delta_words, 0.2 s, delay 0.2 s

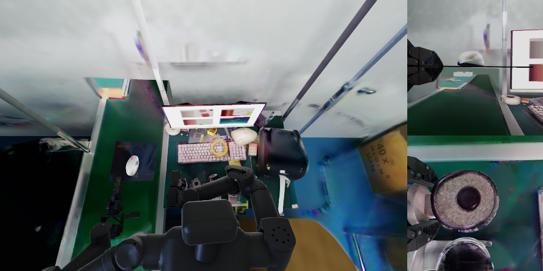R -123 1251 163, 1 100 10, 100 -1 -1, 64. L -427 1096 236, 1 0 100, 0 100 0, 2. Camera 1287, 1 91 41, 100 -1 0

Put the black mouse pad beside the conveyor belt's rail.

R left 3 up 56 away 4 tipaway 0 open 1 L right 0 close 2
